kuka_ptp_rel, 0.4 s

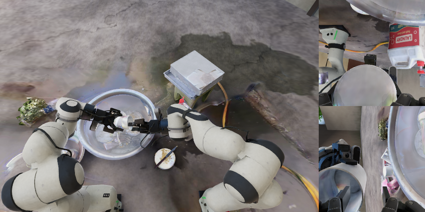R joints 20 -8 19 -144 120 127 -51, 365 153 342, 12 97 -21, -3 -20 -98, 54. L joints 1 -13 14 -139 -55 86 -54, 372 189 366, -17 -91 -38, 99 -15 -9, 77. Camera -110 9 1282, 55 -2 -84, -4 -100 0

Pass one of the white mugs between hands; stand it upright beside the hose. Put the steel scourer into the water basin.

R: GRIP(54.5)
L: PTP_REL {A1 -0.25, A2 0.00, A3 0.17, A4 -0.05, A5 -0.03, A6 0.12, A7 0.02}
L: GRIP(37.0)
